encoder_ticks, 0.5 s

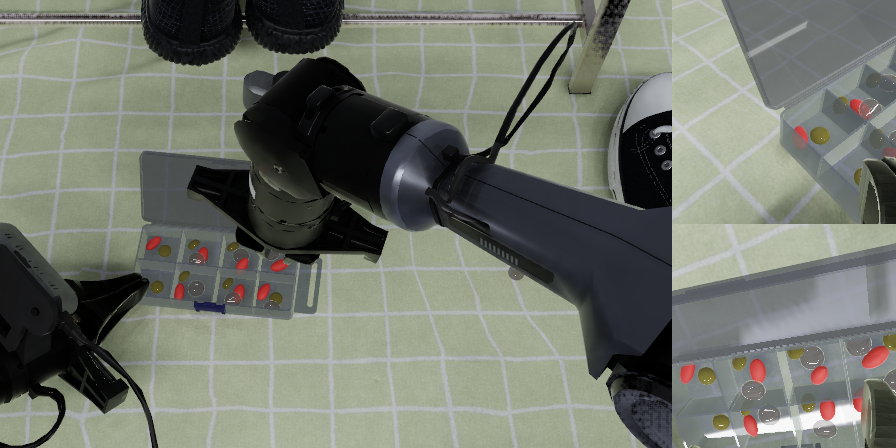R joints 47 119 -89 -1 55 66, 301 23 55, 8 11 -99, -30 -94 -13, 12. L joints -6 112 -10 40 -70 5, 270 144 31, 61 -65 -45, -72 -69 1, 0. Camera 12 -1 714, 42 -3 -91, -1 -100 2
2582,3407,1037,2040,2675,2803,12,1977,3323,1930,2498,1252,2101,0

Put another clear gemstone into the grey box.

2649,3539,795,2031,2751,2795,0,1973,3334,1924,2484,1258,2104,0
